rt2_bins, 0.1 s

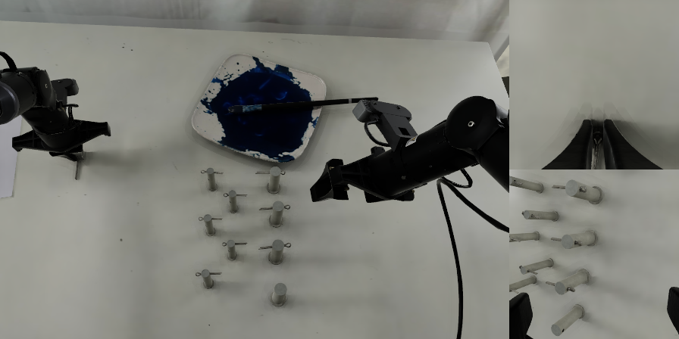R 283 -141 154, 8 48 -87, 22 -86 -46, 99. L 426 340 13, 10 2 -99, 22 -97 1, 7. Camera 4 0 716, 49 -1 -87, 2 -100 2

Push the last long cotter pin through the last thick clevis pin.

0 128 128 128 128 128 128 0 127 128 132 128 127 128 249
